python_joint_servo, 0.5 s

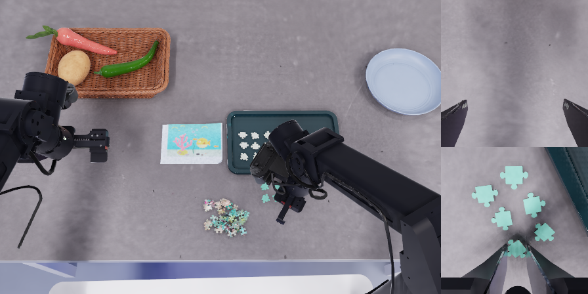R joints 27 96 58 -51 0 -31, 249 -178 19, -1 0 -100, 85 -53 -1, 17. L joints -7 86 73 -62 -2 -7, 312 264 139, 24 0 -97, -1 -100 0, 87. Camera -4 -3 848, 41 -2 -91, -3 -100 1
right.servo_j([0.469, 1.683, 1.011, -0.888, 0.004, -0.540])
right.gripper.move(0.017)
left.servo_j([-0.121, 1.504, 1.272, -1.088, -0.041, -0.130])
left.gripper.move(0.087)

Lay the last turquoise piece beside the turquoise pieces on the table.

right.servo_j([0.460, 1.691, 1.007, -0.879, 0.011, -0.539])
right.gripper.move(0.022)
left.gripper.move(0.088)
